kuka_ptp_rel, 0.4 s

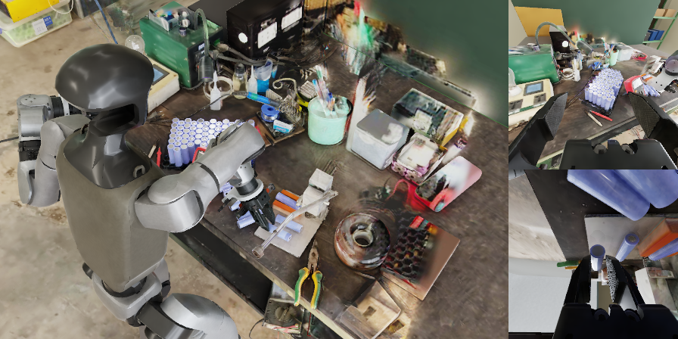R joints -101 -13 127 7 67 67 22, 246 -147 46, 7 -54 -84, 99 15 -2, 18. L joints 16 18 74 -38 -21 45 -82, 166 279 216, 90 -36 -25, -36 -93 3, 82. Camera -266 -571 1030, 47 44 -76, 68 -74 0

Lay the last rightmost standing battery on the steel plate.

R: PTP_REL {A1 3.69, A2 1.40, A3 1.39, A4 3.96, A5 -1.72, A6 -1.58, A7 -0.14}
R: GRIP(0.0)
